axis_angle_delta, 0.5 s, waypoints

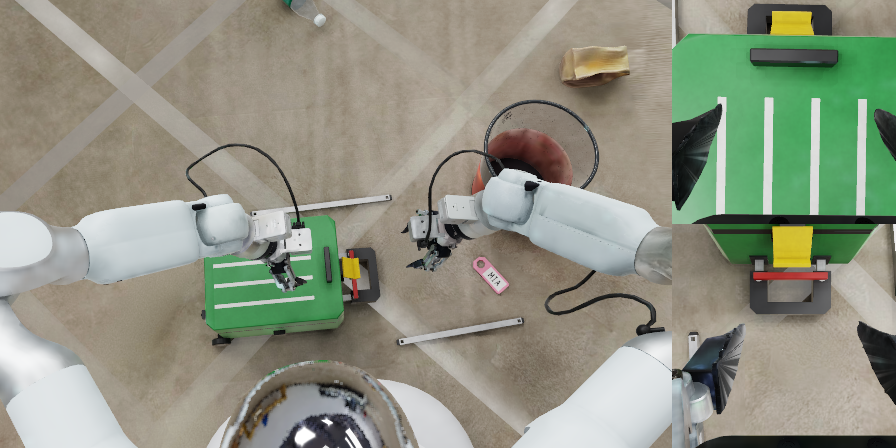R 413 -187 222, 1 50 -87, 100 -1 0, 70. L 415 23 212, 0 -42 -91, -100 1 0, 92. Camera 99 -10 1425, 30 -3 -95, -10 -99 0

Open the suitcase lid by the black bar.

right position: 0.0 0.0 0.1; rotation: -0.89 -0.37 -0.27 0.1; gripper: 7.0
left position: -0.5 -3.6 -2.3; rotation: 0.99 0.00 0.12 3.0
